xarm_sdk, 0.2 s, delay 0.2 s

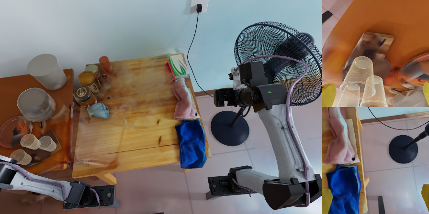R 281 -293 253, 51 1 -86, 0 -100 -1, 94. L 147 670 115, 19 -16 -97, 63 78 0, 94. Camera -99 -6 903, 49 -2 -87, -7 -100 -2
right.set_servo_cartesian([281.4, -293.1, 252.8, -179.3, -30.9, -0.3])
right.set_gripper_position(846)
left.set_servo_cartesian([147.3, 670.0, 114.8, 179.9, 14.4, 141.0])
left.set_gripper_position(843)

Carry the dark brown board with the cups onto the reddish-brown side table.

right.set_servo_cartesian([281.4, -293.1, 252.7, -179.3, -30.9, -0.3])
right.set_gripper_position(850)
left.set_servo_cartesian([147.3, 669.6, 116.3, 179.7, 14.3, 140.9])
left.set_gripper_position(847)
